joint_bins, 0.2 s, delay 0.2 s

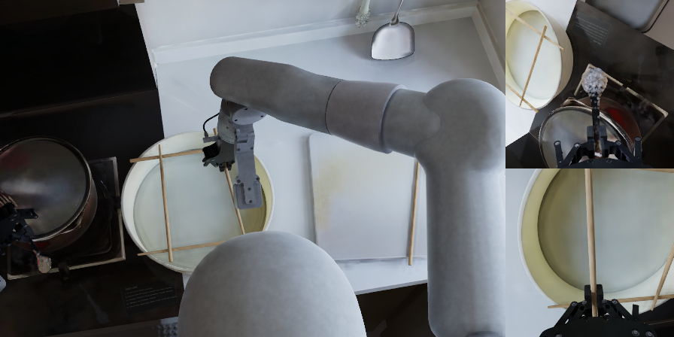R joints 107 7 -125 -70 7 -39 49, 462 16 130, 0 14 -99, -11 98 14, 5. L joints -131 84 134 -92 -17 -57 -72, 352 363 209, 8 -47 -88, -48 76 -45, 7. Camera -37 40 1196, 41 -6 -91, -15 -99 0

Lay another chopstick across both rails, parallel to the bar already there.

119 113 131 144 135 137 132 0 128 128 128 128 128 128 128 0
